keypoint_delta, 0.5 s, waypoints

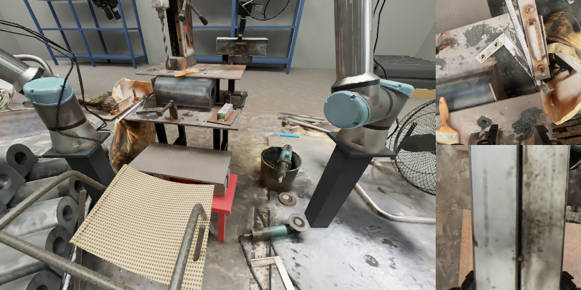R 117 72 1120, -14 99 1, -8 0 -100, 80. L -428 -35 887, 17 93 33, -89 0 46, 40. Camera 379, 0 57 82, 100 0 0

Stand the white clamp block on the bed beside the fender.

R352499386502501459501500541 L500500500504500498496500502
